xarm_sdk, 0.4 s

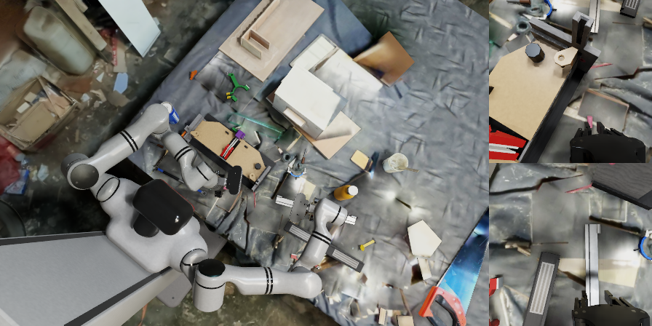R 378 -382 42, 7 2 -100, 91 40 7, 39. L 226 -55 42, 8 -12 -99, -87 -50 -1, 19. Camera 179 -200 1321, 14 11 -98, 63 -78 0
right.set_servo_cartesian([377.6, -382.2, 41.6, 176.0, 0.3, 113.7])
right.set_gripper_position(512)
left.set_servo_cartesian([226.3, -55.3, 41.9, -179.7, -8.2, -60.2])
left.set_gripper_position(255)

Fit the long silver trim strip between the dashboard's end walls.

right.set_servo_cartesian([378.9, -380.7, 23.9, 176.0, 0.3, 113.6])
right.set_gripper_position(524)
left.set_servo_cartesian([226.4, -55.6, 41.8, -179.8, -8.3, -60.2])
left.set_gripper_position(260)
